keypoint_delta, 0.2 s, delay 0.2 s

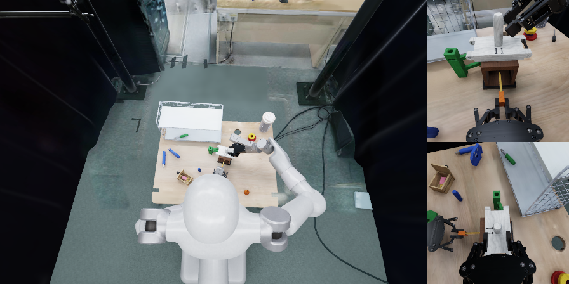R 99 1260 465, -68 71 19, 27 0 96, 34. L 44 1358 366, 26 51 82, 96 -3 -28, 10. Camera 1415, -1 92 38, 100 1 0

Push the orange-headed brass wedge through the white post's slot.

R500500500499500496501500504 L504502504487499506505497500
